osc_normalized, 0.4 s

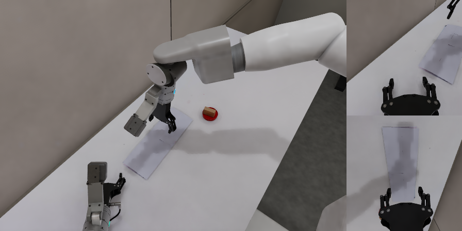R 573 0 107, 11 0 -99, 99 10 11, 71. L 597 228 44, 64 -58 -50, -71 -70 -9, 72. Camera 257 313 727, 39 -47 -79, -77 -64 0

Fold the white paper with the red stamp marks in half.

[-0.050, -0.008, 0.111, -0.001, -0.002, 0.002, -1.00, 0.000, 0.000, 0.000, 0.000, 0.000, 0.000, -1.00]
